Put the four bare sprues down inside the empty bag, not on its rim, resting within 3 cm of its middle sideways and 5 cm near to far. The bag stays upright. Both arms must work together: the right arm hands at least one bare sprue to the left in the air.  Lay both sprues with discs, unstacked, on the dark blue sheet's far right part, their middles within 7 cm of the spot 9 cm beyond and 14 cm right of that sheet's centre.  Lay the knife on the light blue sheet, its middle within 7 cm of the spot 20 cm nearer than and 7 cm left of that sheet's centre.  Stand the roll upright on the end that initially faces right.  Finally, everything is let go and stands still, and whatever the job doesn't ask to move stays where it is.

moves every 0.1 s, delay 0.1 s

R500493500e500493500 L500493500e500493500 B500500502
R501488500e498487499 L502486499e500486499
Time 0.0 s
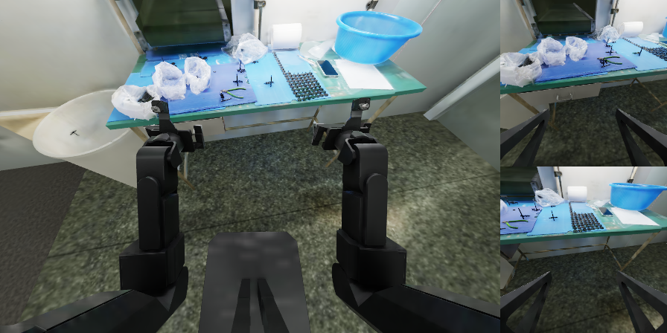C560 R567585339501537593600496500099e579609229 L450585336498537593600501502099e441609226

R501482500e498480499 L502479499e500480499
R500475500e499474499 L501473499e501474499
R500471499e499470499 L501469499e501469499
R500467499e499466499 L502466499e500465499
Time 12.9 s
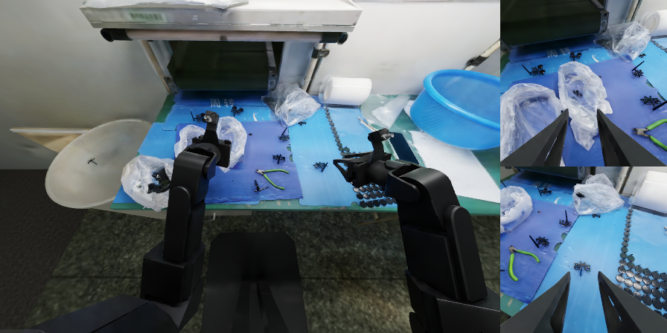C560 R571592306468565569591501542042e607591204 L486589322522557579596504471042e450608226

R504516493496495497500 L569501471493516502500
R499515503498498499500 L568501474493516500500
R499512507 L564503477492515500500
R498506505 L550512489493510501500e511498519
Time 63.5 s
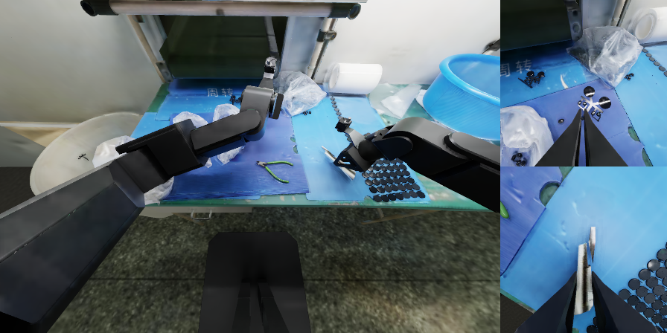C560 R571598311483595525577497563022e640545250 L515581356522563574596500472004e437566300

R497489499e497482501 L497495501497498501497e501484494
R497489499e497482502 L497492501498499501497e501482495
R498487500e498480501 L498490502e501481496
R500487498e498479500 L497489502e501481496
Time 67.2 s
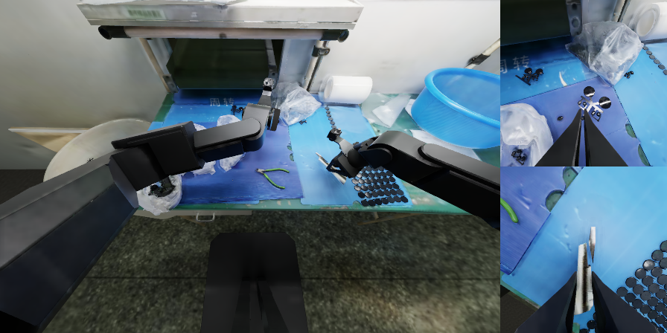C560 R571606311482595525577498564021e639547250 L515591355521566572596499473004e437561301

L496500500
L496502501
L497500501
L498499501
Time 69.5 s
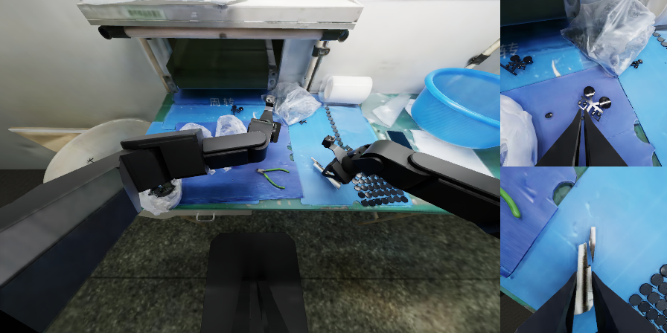C560 R568610308480595525575498566021e639549250 L517603353519567572597500474004e440563301

R497506497 L502506498
R497506497 L502506498
R498505498 L502506499
R499502499 L502506499
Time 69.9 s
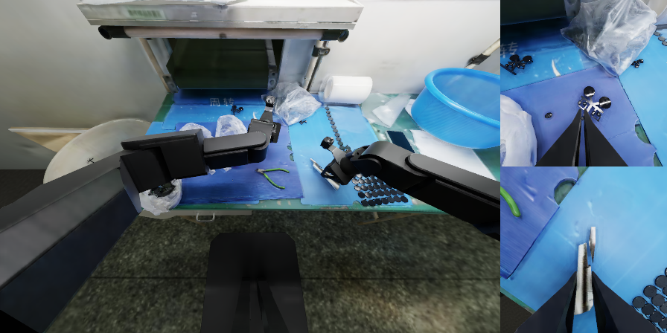C560 R567611308480595524575499566021e638550250 L517603353519567572597500474004e440564301

L502505499
hold
hold
hold
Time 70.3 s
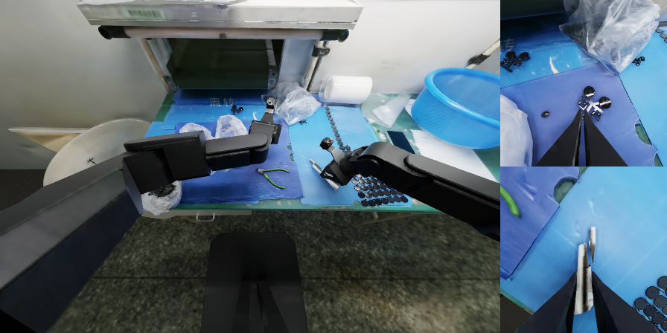C560 R567612307480595524575499566021e638550250 L518605353518568571597500475004e441564300

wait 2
R500499500500500500521 L500500500500500500517
R500499500500500500521 L500500500500500500517
R500499500500500500519 L500500500500500500514
hold
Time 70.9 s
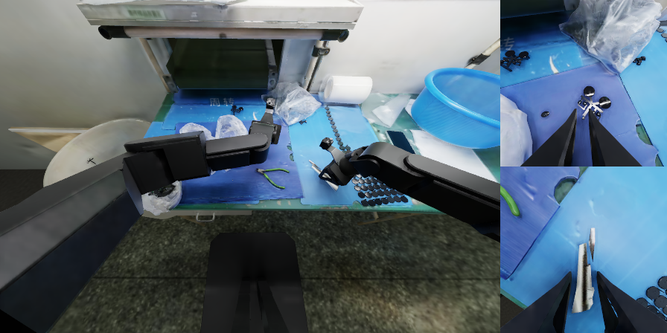C560 R567612307480595524575499566041e638550250 L518605353518568571597500475019e441565300

hold
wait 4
R500492500 L499492495
R500485500 L497486490
R503473503501500501525 L494473488500503501523
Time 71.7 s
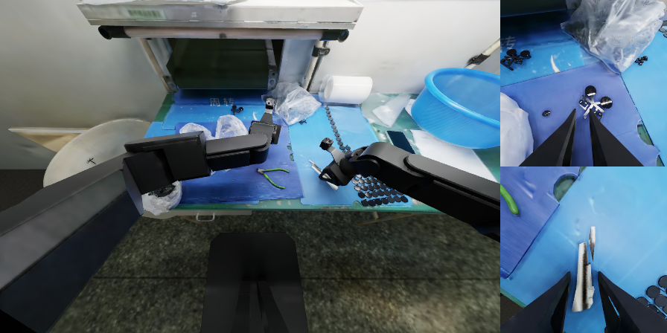C560 R567612307481595523575500566041e638550250 L517605352517569571597500477019e441564301

R506463505502500502525 L491465485499506501523
R515461515507508506515 L474458509498508502514
R520468517510516510500 L463462525495511503500
R527477515510520514500 L447470541493512506500
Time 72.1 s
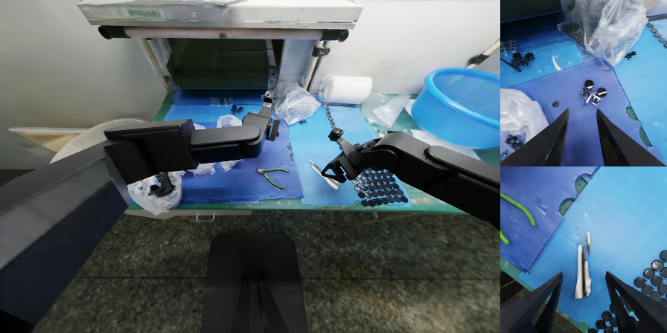C560 R568602310474592528580504560065e641545247 L513597349522574563594500467041e433555303

R531484511509521517500 L440476548491514507500
R540484515510523515500 L433483556490512509500
R541484517510524515500 L429488558489510509500
R541486517508524515500 L437488553493505508500
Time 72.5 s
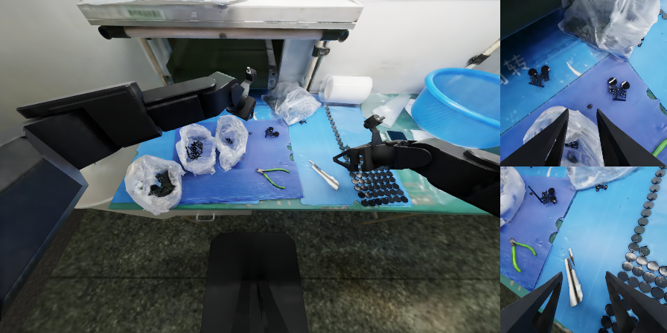C560 R579594317461575554592525532066e645535236 L493590364531587538578499438041e416538303

R541485518509523515500 L444487547496501506500
R541483520510523515500 L463499534496502504500
R541486518509523515500e502491486 L473509530497500503500
R539485519509523516500e501499486 L488512520498498502500
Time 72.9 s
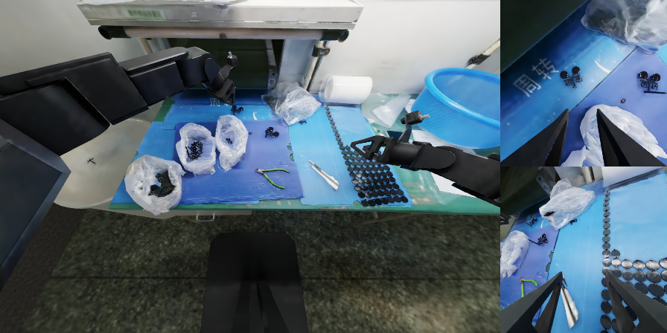C560 R593589325466557575589546505066e647529230 L478590378528591531575499434041e415531304

R538485519510524518500 L499511511
R537484520511524518500 L501505503
R535486519510523518500 L498501501
R534486519510523518500 L496498501
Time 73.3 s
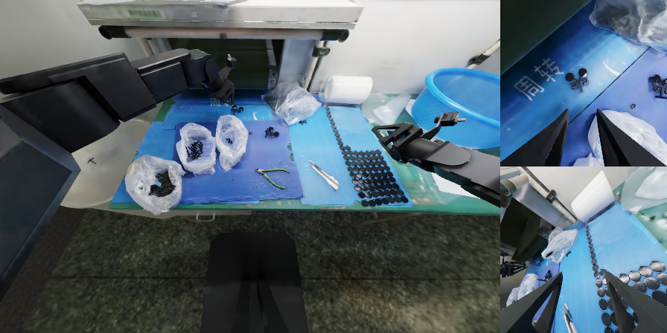C560 R607583332482538591572568486066e646535225 L479592381528591531576499435041e418532305

R534484519511523519500e486551482 L496499501
R532485518510522518500e481561483 L496499501
R530486516511522519500 L496499501
R525485515509517515500 L497499501
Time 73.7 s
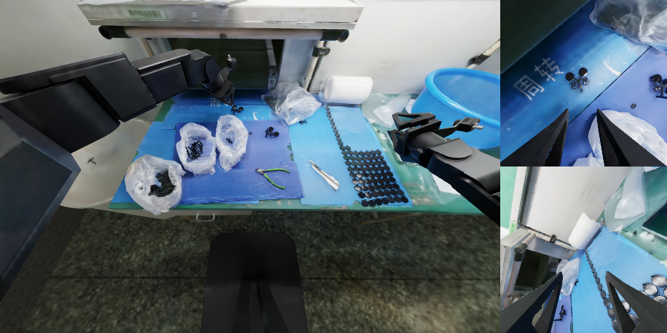C560 R619581338504525597546586476066e640553220 L478593381527591531576499435041e419532305

R522479516509513511500e479540503 L497499500
R515481512506509507500e479538503 L498499500
R509486509506507506500
R504487506504503502500
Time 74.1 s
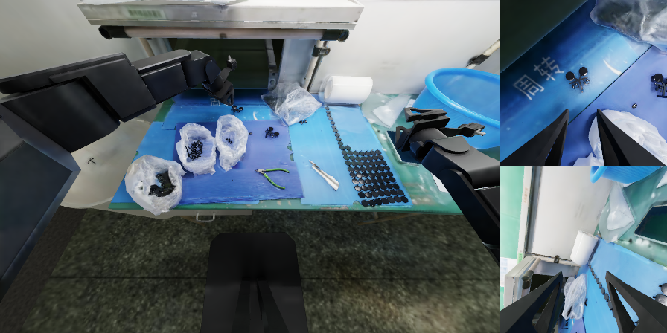C560 R625578342515519597533592477066e634565220 L478593381527591531576499435042e419532305

R503488505e497504504
R502489504e498502503
R502488504
R501489504
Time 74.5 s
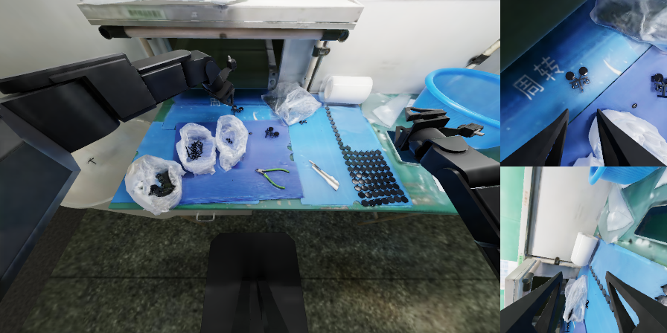C560 R625578342516519597532592477066e633567220 L478593381527591531576499435042e419532305

R501489504
R501491503
R500495502
R500497501
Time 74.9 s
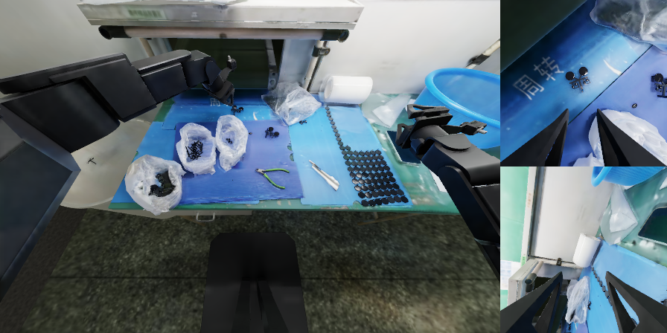C560 R625576343516517597532592478066e633568221 L478593381527591531576499435042e419532305

R499498501
R500498500
hold
L502506503
L504513507
L505520511
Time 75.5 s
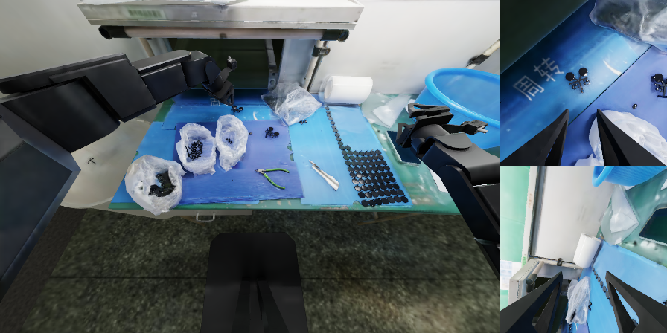C560 R625575343516517597532592479066e633568221 L478594382527591532576500435042e420532306

L511524512
L510527508
L505526506
L501518505
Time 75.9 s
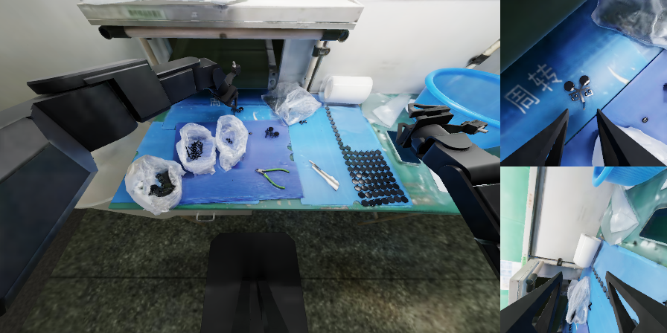C560 R626575343516517597532592479066e633568221 L481600386528591532576500435042e426534308

L500512504
L502509502
L503509500
L504507499499500500460
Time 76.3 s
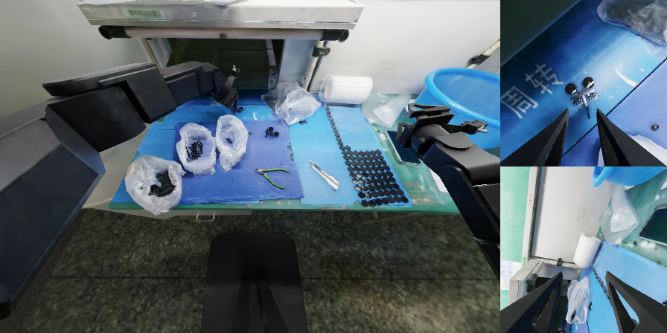C560 R626575343516517597532592479066e633568221 L481604388527591532577500436042e429535309

L503505498499500500460
L503504499499500500473
L503504498499500500493
L503504499
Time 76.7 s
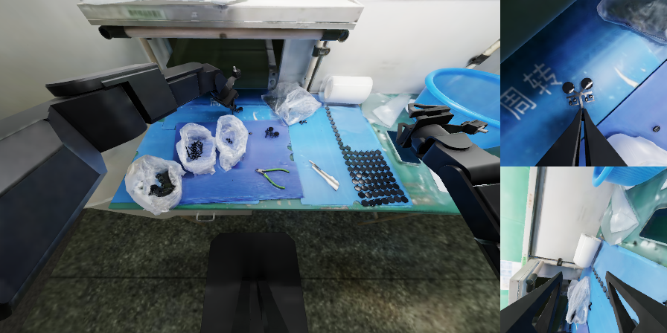C560 R626575343516517597532592479066e633568221 L481604388527591532576500435003e430536309

L503504498
L502504498
L502503498
L502503498
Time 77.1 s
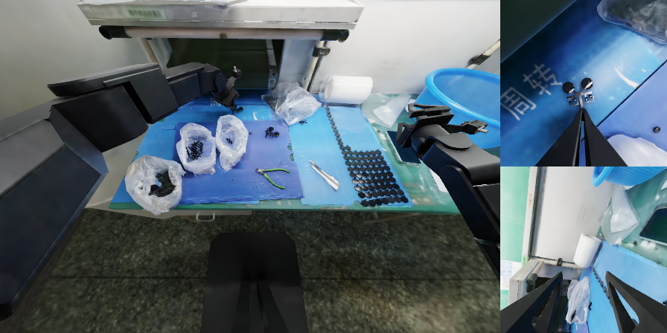C560 R625575343516517597532592479066e633568221 L482604388527591532577500436003e430536309

L501503498
L501503498
L501503498
L501503498
L501503498
L501502498
L501495498
L501486498
L506467489
L512450482
L523442468503503498498
L532438461505503497498
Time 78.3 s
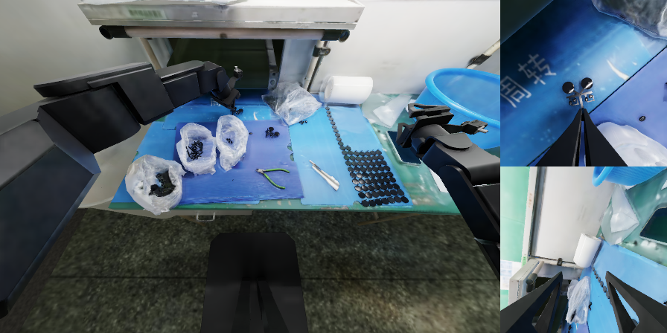C560 R626575343516517597532592479066e633568221 L482600381522593529579500439003e426535308

L543451447505506496498
L545467438503506497498
L543481433502505498498
L542489433502505498498
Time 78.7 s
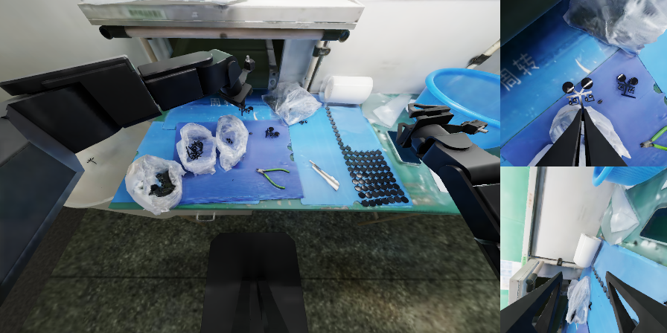C560 R626575343516517597532592479066e633568221 L495586364524592532580500440003e420533306

L540508433501506498498
L538519437501506499498
L531526448499505499498
L524527462500504499498
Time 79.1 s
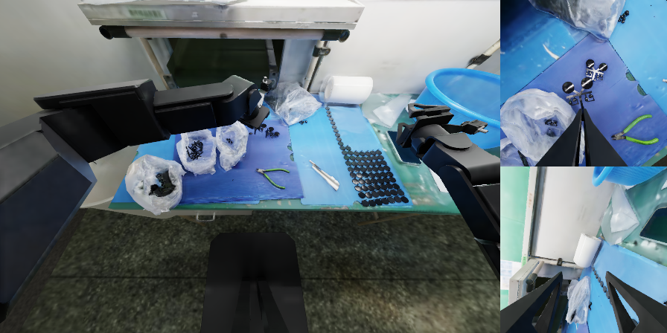C560 R626575343516517597532592479066e633568221 L508592342524591533580501440003e424540306

L511525478
L506528482498502501498
L501520492
L501508500
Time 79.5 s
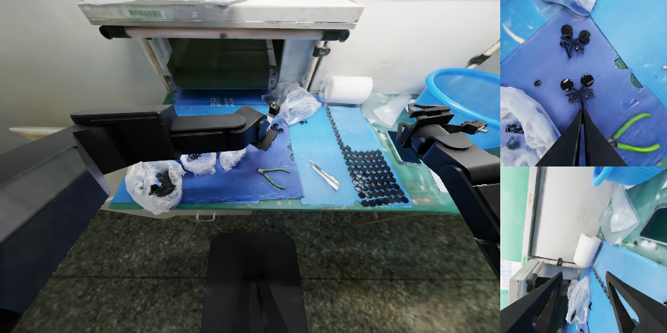C560 R626575343516517597532592479066e633568221 L513603333526591532578500438003e428548305

L498503504
L497503502
L496502502
L496502502
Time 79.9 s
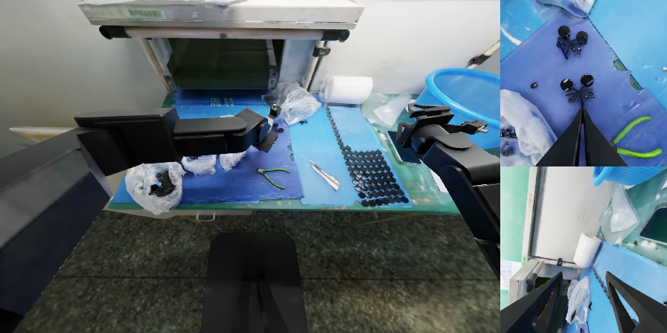C560 R626575343516517597532592479066e633568221 L514604334527590533578500438003e429550304

L496502502
L496502501
L496502501
L496502501
L496502501500500501518
L497502501500500501518
L498501501500500500514
L501494502
L501493502
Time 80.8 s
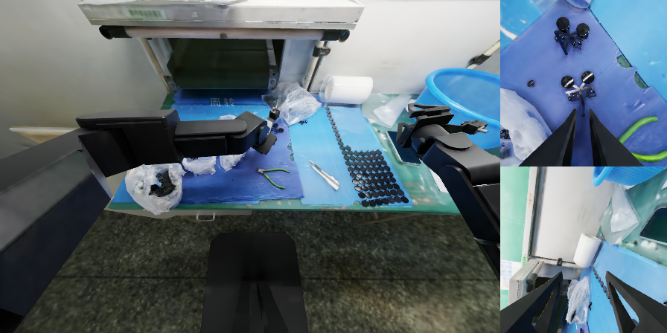C560 R626575343516517597532592479066e633568221 L514606333525591532578500438019e429550304

L500494501
L500495501
L498487499
L496480497
L489467491501501499521
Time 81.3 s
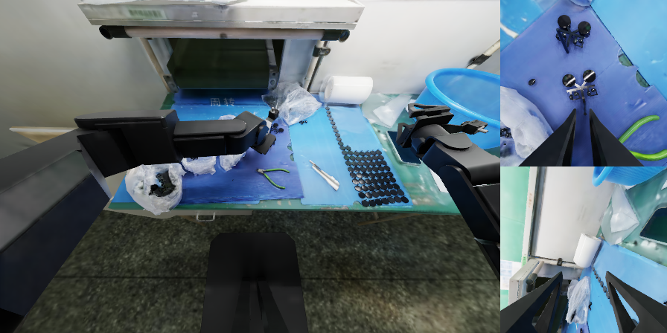C560 R626575343516517597532592479066e633568221 L512606332524592531579500438019e426548304

L482454490502502498521
L463454490503505497513
L447463489503506497500
L433475488502505498500
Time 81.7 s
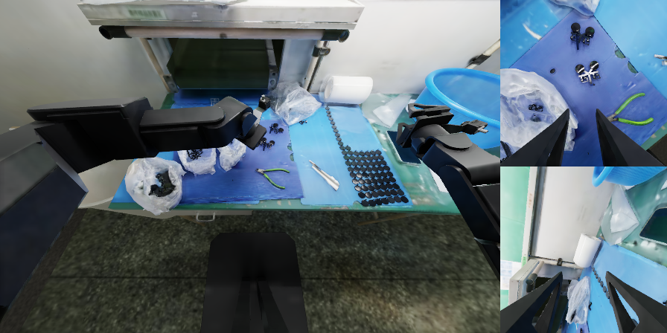C560 R626575343516517597532592478066e633568221 L498592329527591531576500435040e411541298

L432481488502505498500
L433484489503505498500
L431486489503505498500
L432488489502504498500
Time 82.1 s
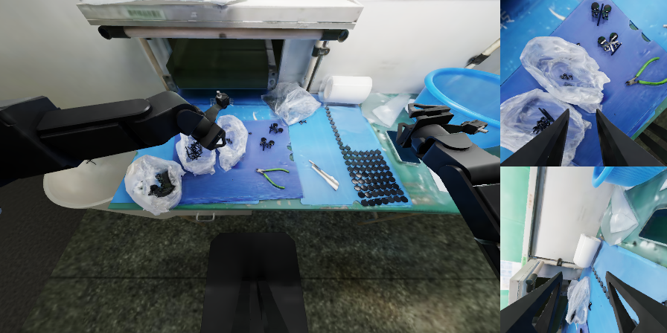C560 R626575343516517597532592479066e633568221 L473588325531590531571500429040e388533281

L435488490502503499500
L447489493
L455491497501500500500
L470493502
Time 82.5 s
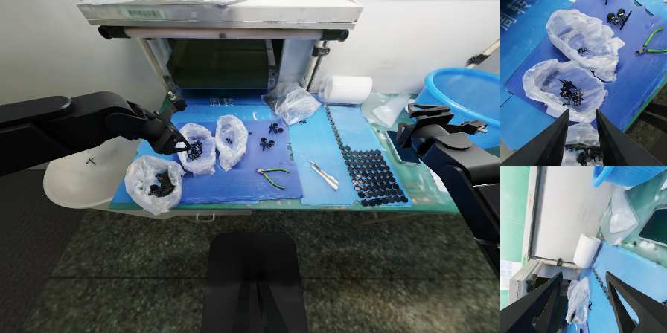C560 R625575343516517597532592479066e633568221 L450585319535589530566500425040e373523260

L479494505
L491494505
L496494505
L498494505
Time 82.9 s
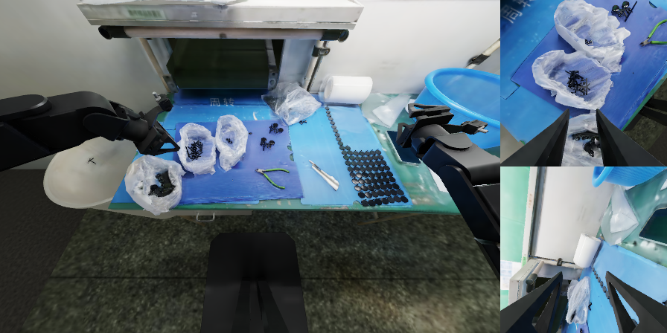C560 R625575343516517597532592479066e633568221 L444584318534589530566500425040e371520254

L498495505
L498495505
L498496504
L499497502
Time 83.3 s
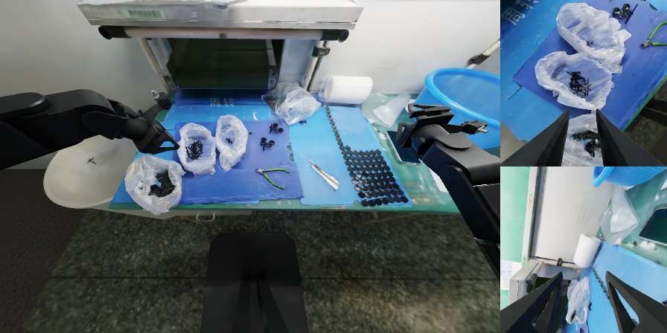C560 R625575343516517597532592479066e633568221 L444583319534589531566500425040e371520254

hold
hold
hold
R491499500500497498462 L492497499501500499500
R483500499501494496462 L484495499
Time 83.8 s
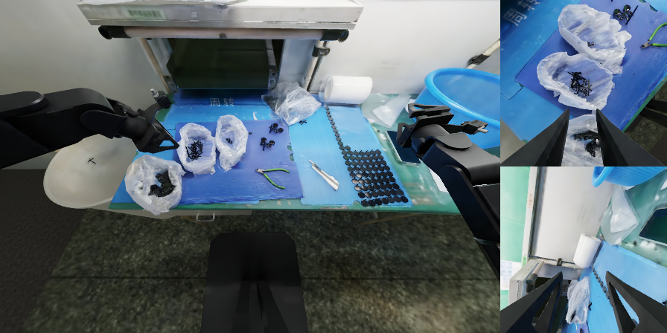C560 R625575343516517597532592479053e633568221 L444583319536588531565500424040e370519251

R463502497501488491475e494508497 L460492498502496498500
R444505495500482487500e495507498 L446488498503495496500
R430507492501478488500 L431487498503493498500
R424510491500476485500 L430488499503493498500
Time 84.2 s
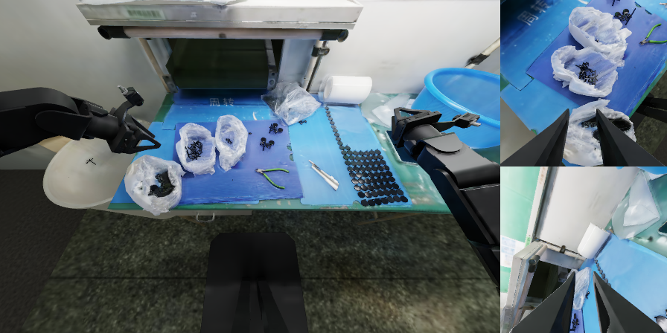C560 R612574343501513599549587488027e632568221 L429579317539585534567499425040e367514241

R425510491500476484500 L443489500503493498500
R426503492501475483500 L451491501503494499500
R427498494503476483500e499500524 L470494501502497499500
R426495495504476483500e495505528 L479496502501497500500
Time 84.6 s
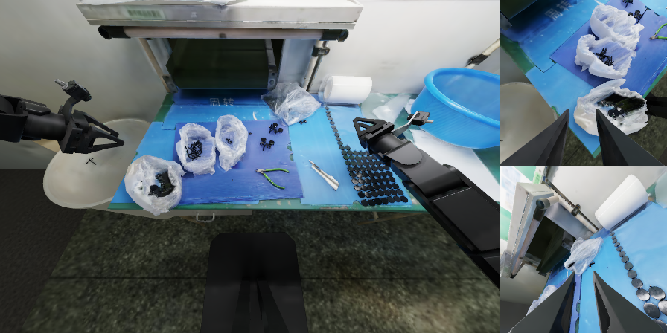C560 R583579339472516595569572508027e633567226 L408575316540582540571500430040e366509229

R425498494503476486500 L492498501
R422499494502475486500 L498499501
R424498493502475485500
R424497494503476485500
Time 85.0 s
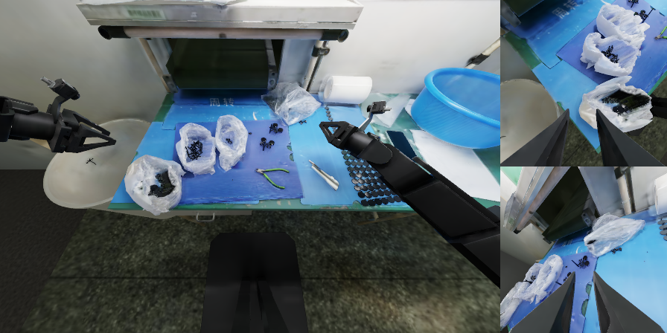C560 R556581336448525581578552534027e631568239 L405574316539582542572500431040e366508227

R424497493503476486500e475514546
R423498492503475486500e469515548
R425498494503476486500
R427499495503476485500
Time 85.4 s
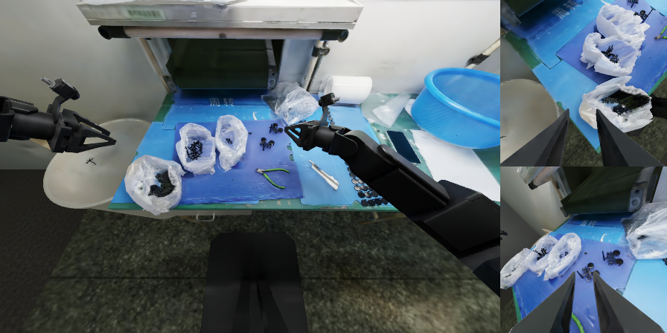C560 R527581332430537561571533562027e621572257 L405574316539582542572500431040e366508227

R429500497503477485500
R429502496502477484500
R428503497502477484500
R428502498503477484500e439490554
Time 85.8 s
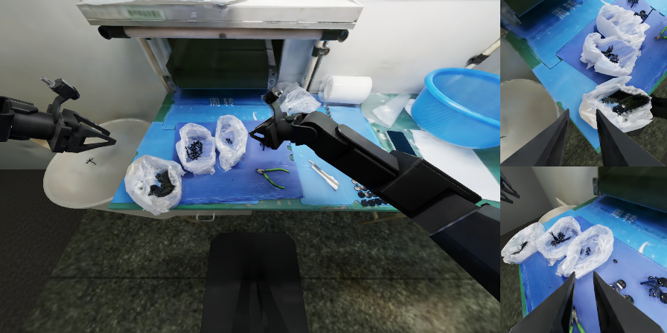C560 R499582329424553537552516584027e605571279 L405574316539582542572500431040e366508227

R429503498503477483500e434486550
R429504498502478484500
R434504500503479483500
R438506502502480483500
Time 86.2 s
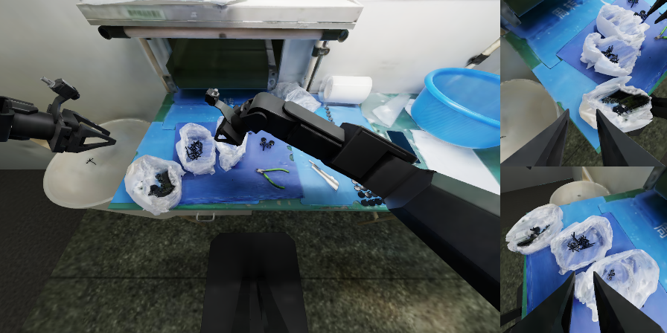C560 R469584326431571512520502598027e578565299 L405574316539582542572500431040e366508227

R451513503501487489500
R463518506501495494500
R481520504500499496500
R491518504499501497500
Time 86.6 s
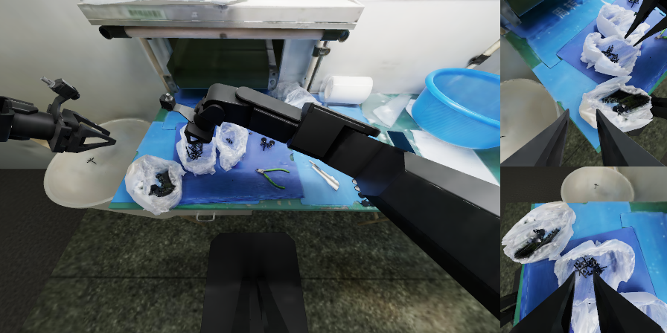C560 R453587325437577504506499600027e560557307 L405574316539582542572500431040e366508227

R496509501
R496503498
R497502497
R497502497
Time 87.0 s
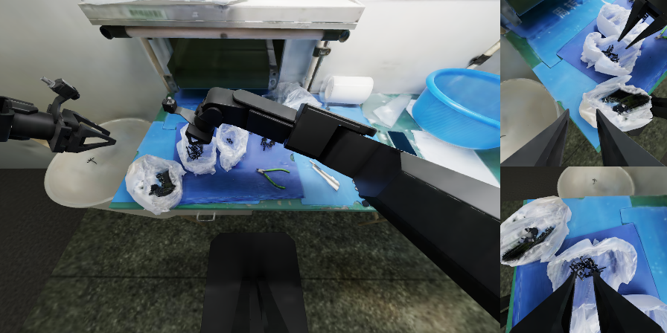C560 R452590327438578505508500600027e558557307 L405574316539582542572500431040e366508227

R497502497
R497502497
R498501498
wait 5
R496506499500500501494
R492511498500500501494
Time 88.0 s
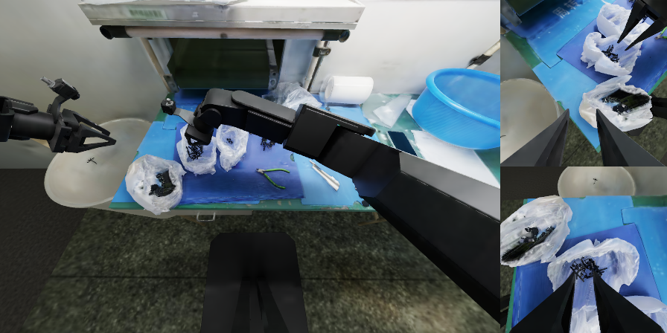C560 R452590327438578505507499600026e557558307 L405574316539582542572500431040e366508227

R489518496499500501500
R487520497500500502500
R490518498
R493514499
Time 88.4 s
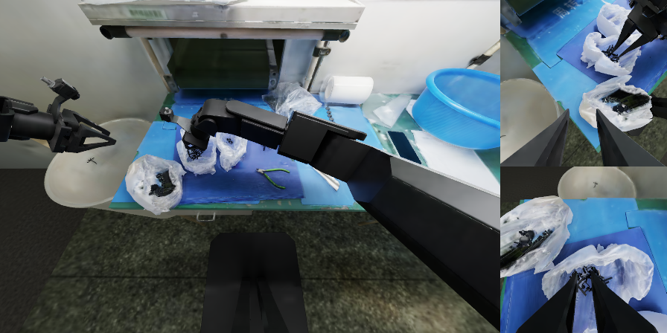C560 R446598326436576506507499600021e554560305 L405574316539582542572500431040e366508227

R494510501
R493509501
R495508500
R497506500
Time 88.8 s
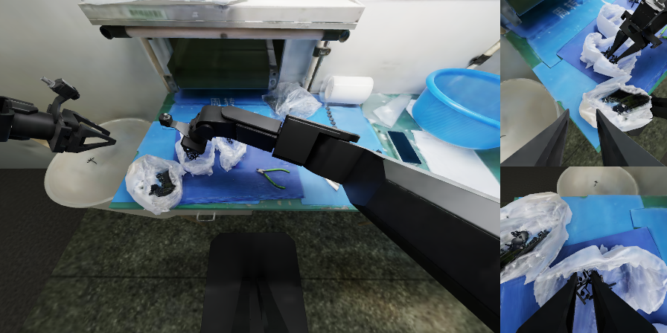C560 R444601326436576506507499600021e551561305 L405574316539582542572500431040e366508227

R498504500
R498504501
R498503499499500500479e498495502
R500502499499500500479e500495502
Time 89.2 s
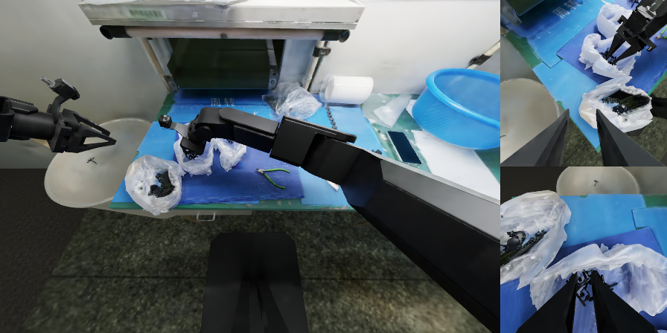C560 R443602326436576505507499600015e549561305 L405574316539582542572500431040e366508227

R502499501500500500492
R502497503
R502497503
R502497503
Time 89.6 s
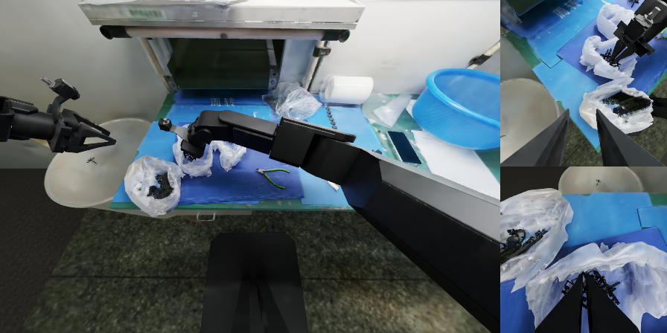C560 R442603325435576504506500600004e549561305 L405574316539582542572500431040e366508227

R501497502
R501497502
R500497502
R500497502
R500498501
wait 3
R503499500
R507499500
R510500501
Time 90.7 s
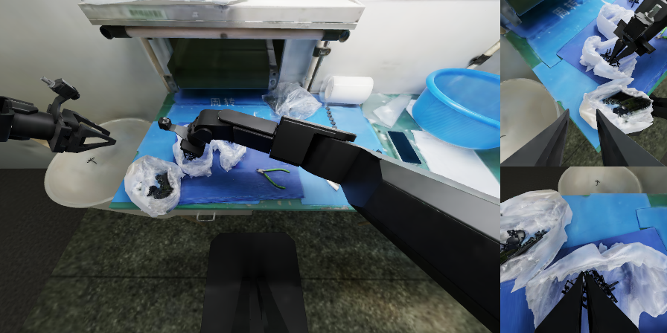C560 R442603325435576504506499600004e549561305 L405574316539582542572500431040e366508227

R512500501
R508500501
R504500500
R502500500
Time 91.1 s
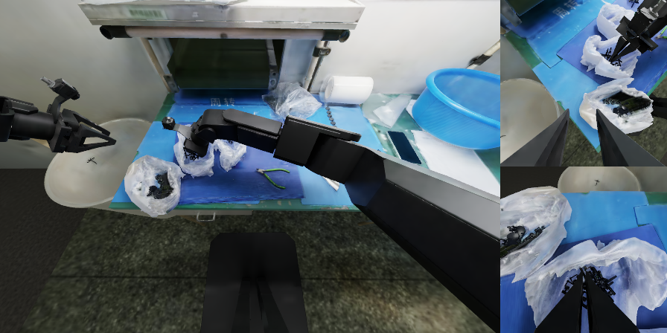C560 R445603325435576505506499600004e552561305 L405574316539582542572500431040e366508227

R502500500
R502500500
R502500499
R502501499
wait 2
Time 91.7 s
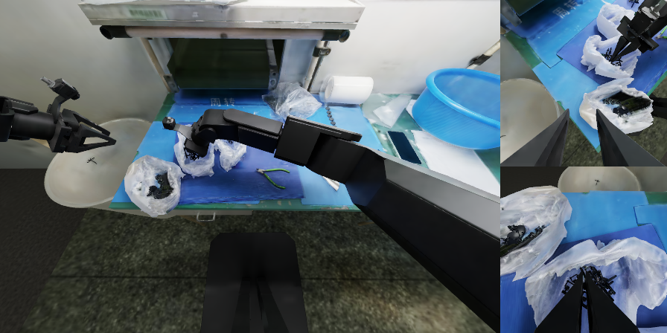C560 R445603325435576505506499600004e552561305 L405574316539582542572500431040e366508227

hold
hold
R500499500500500499514
R500499500500500500511
R499499500500500500508
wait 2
